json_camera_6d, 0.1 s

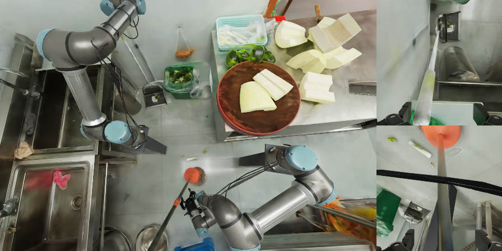R -27 529 1240, -39 -52 76, -70 70 11, 87. L -481 -653 1082, -37 26 89, 8 96 -25, 88. Camera 984, -8 -25 -97
{"right": {"position": [-0.027, 0.529, 1.240], "rotation": [0.593, 0.491, 0.638, -0.704, 0.701, 0.115], "gripper": 0.087}, "left": {"position": [-0.481, -0.653, 1.082], "rotation": [0.925, 0.019, 0.380, 0.082, 0.965, -0.249], "gripper": 0.088}}

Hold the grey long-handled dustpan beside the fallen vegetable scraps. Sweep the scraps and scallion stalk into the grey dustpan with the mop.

{"right": {"position": [-0.030, 0.524, 1.248], "rotation": [0.591, 0.494, 0.637, -0.707, 0.697, 0.116], "gripper": 0.087}, "left": {"position": [-0.485, -0.652, 1.091], "rotation": [0.923, -0.003, 0.384, 0.107, 0.962, -0.250], "gripper": 0.088}}
